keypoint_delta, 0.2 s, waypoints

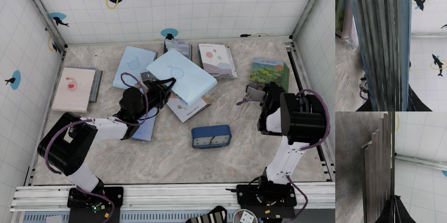R 383 869 600, 32 26 91, -2 -96 28, 2. L -23 744 534, 73 2 68, 1 -100 2, 19. Camera 943, -5 87 49, 100 5 0

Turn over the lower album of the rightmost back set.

R501492503499490504499499500 L500500500500519500500480500
